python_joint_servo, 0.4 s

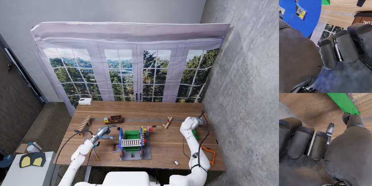R joints -19 -46 -36 -76 -34 -61 31, 635 -552 112, -1 0 -100, -26 97 0, 25, tips -71 -144 226, -70 -178 227, -35 -148 128, -15 -150 123, 1 -156 117. L joints 65 45 4 -98 2 -21 -15, 506 168 168, 4 -80 -60, 100 5 0, 93, tips -71 117 219, -73 229 218, -27 155 120, -5 155 118, 13 161 109. Camera -129 -55 1312, 70 1 -71, 1 -100 -1
right.servo_j([-0.327, -0.811, -0.624, -1.334, -0.585, -1.069, 0.549])
right.gripper.move(0.025)
right.move_thumb(-0.071, -0.144, 0.226)
right.move_index(-0.070, -0.178, 0.227)
right.move_middle(-0.035, -0.148, 0.128)
right.move_ring(-0.015, -0.150, 0.123)
right.move_little(0.001, -0.156, 0.117)
left.servo_j([1.142, 0.785, 0.078, -1.716, 0.042, -0.361, -0.264])
left.gripper.move(0.093)
left.move_thumb(-0.071, 0.117, 0.219)
left.move_index(-0.073, 0.229, 0.218)
left.move_middle(-0.027, 0.155, 0.120)
left.move_ring(-0.005, 0.155, 0.118)
left.move_little(0.013, 0.161, 0.109)

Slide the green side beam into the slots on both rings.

right.servo_j([-0.319, -0.751, -0.632, -1.237, -0.581, -1.041, 0.500])
right.gripper.move(0.024)
left.gripper.move(0.095)
left.move_thumb(-0.071, 0.118, 0.219)
